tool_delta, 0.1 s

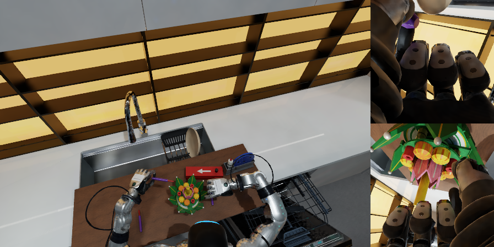R 102 856 285, -36 93 -10, 90 37 24, 25, tips 13 -88 144, 10 -123 142, 12 -90 92, 28 -90 92, 44 -95 87. L -146 822 348, 54 78 30, 15 -45 88, 9, tips -5 101 131, -7 122 131, 0 97 84, 14 99 85, 28 102 82. Camera 1038, -1 78 63, 100 1 0

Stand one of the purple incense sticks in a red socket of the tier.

R500500500500500500504t500499500i500501500m500500500 L480517512502500499491t500500500i500500500
